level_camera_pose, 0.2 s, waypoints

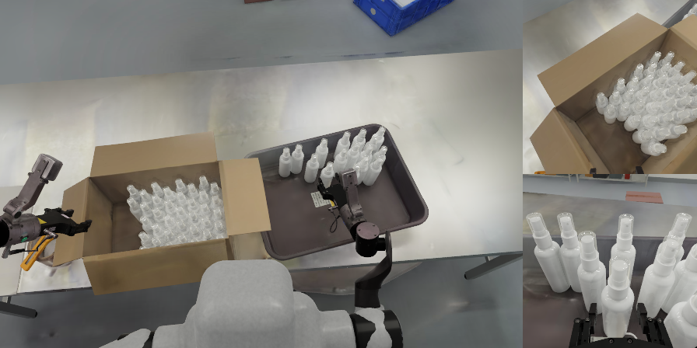R 199 1117 521, -27 40 88, 96 0 29, 49. L -450 881 313, 24 87 44, 88 0 -47, 49. Camera 1206, -1 90 44, 100 1 0
R550779380473540588596500529049 L388720328524587544588500453049

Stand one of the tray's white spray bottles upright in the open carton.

R549781383473539588596500529049 L388720328524587544588500453048
